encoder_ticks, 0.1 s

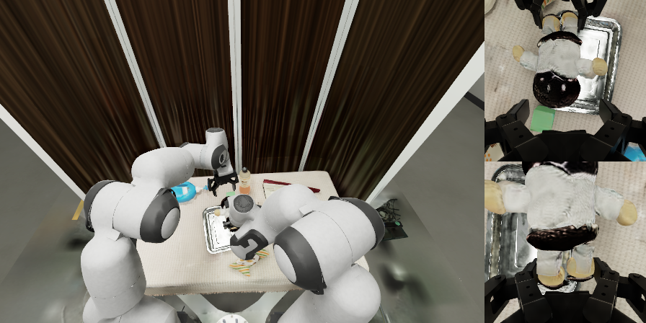R joints 35 0 -8 -158 -23 173 -12, 393 -26 106, 27 9 -96, 29 -96 -1, 62. L joints -15 16 -4 -111 -8 116 97, 521 34 192, -21 -8 -97, -38 93 1, 85. Camera -116 -49 1058, 70 0 -72, 0 -100 0
2452,2044,1952,251,1783,4020,1909,62,1876,2227,1997,785,1956,3369,3155,85

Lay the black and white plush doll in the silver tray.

2451,2045,1952,251,1783,4020,1909,35,1875,2241,1993,805,1958,3360,3172,85
